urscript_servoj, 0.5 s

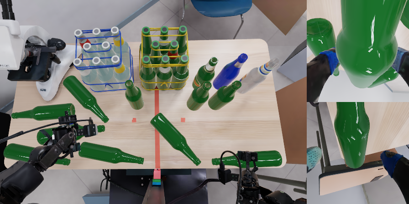R joints -23 79 -51 112 -9 0 -55, 97 -335 94, 29 -40 -87, 95 4 31, 88. L joints -29 -67 66 90 -16 -36 50, 233 337 92, 15 30 -94, -97 -14 -19, 65. Camera 155 -4 873, 25 2 -97, -1 -100 -2
servoj([-0.4092, 1.3738, -0.8851, 1.9547, -0.1632, -0.0014, -0.9662]) # right
rq_move(13) # right
servoj([-0.5147, -1.1632, 1.1433, 1.5677, -0.2858, -0.6197, 0.8747]) # left
rq_move(76) # left

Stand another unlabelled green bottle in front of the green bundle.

servoj([-0.5234, -1.1843, 1.1002, 1.6868, -0.4047, -0.5731, 0.9362]) # left
rq_move(187) # left
